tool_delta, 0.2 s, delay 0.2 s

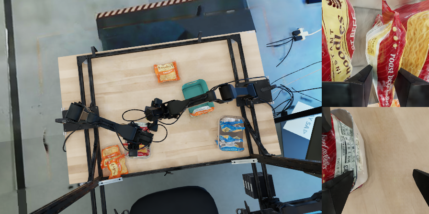R -63 1368 150, -54 84 -5, 16 16 97, 80. L -145 1369 4, -3 96 -27, 3 -27 -96, 24. Camera 1448, 0 99 15, 100 0 0

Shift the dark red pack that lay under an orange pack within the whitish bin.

R500502501499499500499 L495498500500501498476
